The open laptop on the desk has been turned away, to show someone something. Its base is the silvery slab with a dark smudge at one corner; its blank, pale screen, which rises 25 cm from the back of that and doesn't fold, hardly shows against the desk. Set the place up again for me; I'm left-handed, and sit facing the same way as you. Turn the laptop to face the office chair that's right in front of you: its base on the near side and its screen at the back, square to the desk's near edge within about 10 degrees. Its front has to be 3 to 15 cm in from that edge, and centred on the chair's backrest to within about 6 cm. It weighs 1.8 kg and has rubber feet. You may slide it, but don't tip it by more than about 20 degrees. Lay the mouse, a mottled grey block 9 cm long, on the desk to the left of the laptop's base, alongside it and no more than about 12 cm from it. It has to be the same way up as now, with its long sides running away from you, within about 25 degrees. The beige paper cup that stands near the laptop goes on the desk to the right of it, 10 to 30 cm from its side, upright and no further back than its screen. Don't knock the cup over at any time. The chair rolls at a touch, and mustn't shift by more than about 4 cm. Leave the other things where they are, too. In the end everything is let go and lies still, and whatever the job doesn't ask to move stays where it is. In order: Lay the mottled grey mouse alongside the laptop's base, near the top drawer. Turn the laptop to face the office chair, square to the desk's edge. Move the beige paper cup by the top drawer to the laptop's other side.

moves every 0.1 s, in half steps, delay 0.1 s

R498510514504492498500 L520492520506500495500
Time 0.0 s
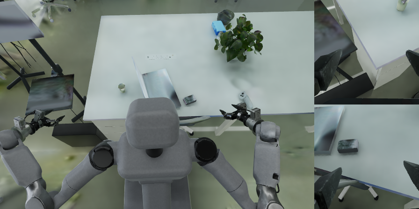C563 R606746372467560573591500541089e607708230 L347745363534557574590501457088e376723239

R493522529505482493500 L543486542511498493500
R493520525504486496500e533474529 L540490536509500493500e501494494
R491520527502486496500e534472531 L544488535507500493494e499486494
R493528529501482492500 L547492541505498493494
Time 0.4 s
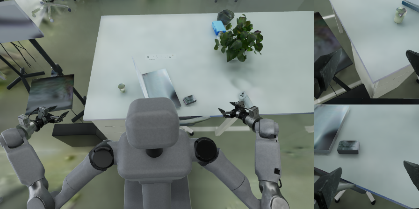C563 R604749377463559572587494550089e612706234 L353743370536550579591499459088e377724239

R490528533503478494500 L559486546507500491500
R492518519502486498500 L538490530506500495500
R492518521500488496500 L538490530506500495500
R487520530501482494500 L547486541507496493500e498494498
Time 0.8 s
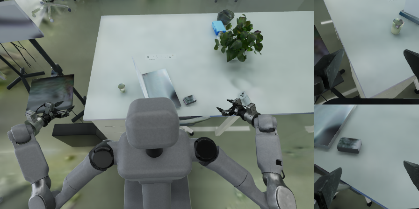C563 R603754382457559568580490559089e618704242 L361740377537545581592497460083e377725240

R484522536503478492500 L559484546507496491500e496490498
R490514521502486496500 L541496526
R488514519500486496500 L541494528502500496493
R485516526499482494500 L549486541503496494493
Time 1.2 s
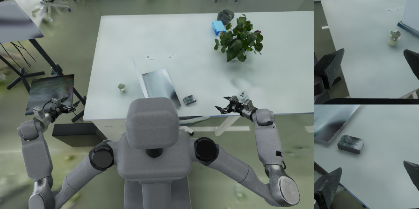C563 R601757387452561563571485569089e624703250 L370738385536540584593494463082e376725240

R479518532499478492500 L563484545505496493495e489486507
R488512521499486494500 L543490527e488472499
R486512520500486496500 L545498523500500496500
R483516524499482494500 L550492535499494494500
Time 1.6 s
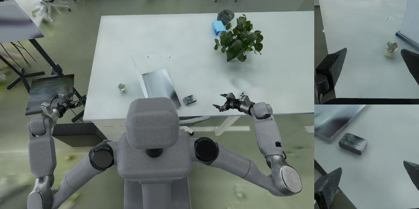C563 R597760392447563557562482577089e629701260 L378735392535536586594491466077e374723242

R477518529499480492500 L567486541499496494500
R486510518499486494500 L547488525e483470508
R486510518497486494500 L545490523500496496492e481460506
R482514522497482492500 L550494531497492494492
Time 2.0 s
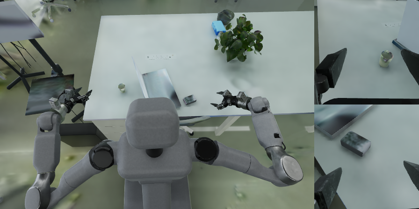C563 R594762397444566550551480584089e632699269 L387733399533535588594486470076e372721245

R475516527497478492500 L572490534497496494494
R484512516497486494500 L549492521
R486512516497488494500 L550492519498496496495e480466520
R482514516497482492500 L555492528495490494500e471456531
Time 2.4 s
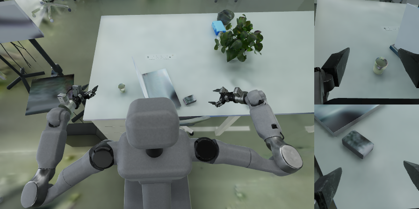C563 R590765401441569542540479589089e635697280 L397731405530535589595482475069e368718249

R474516521495478490500 L576492528493494495500
R483512514495486494500 L550494517
R483510514497488494500 L550492515496496498495
R482516516495484492500 L557492522493490495495
